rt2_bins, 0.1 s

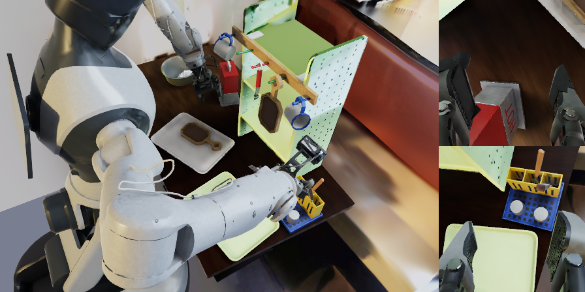R 399 -363 315, 69 36 -63, 27 -93 -23, 65. L 428 205 150, 20 -39 -90, -84 40 -36, 65. Camera -40 -735 1077, 31 57 -76, 88 -47 0

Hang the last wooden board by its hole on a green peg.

0 128 128 128 128 128 128 116 124 124 125 121 134 140 115
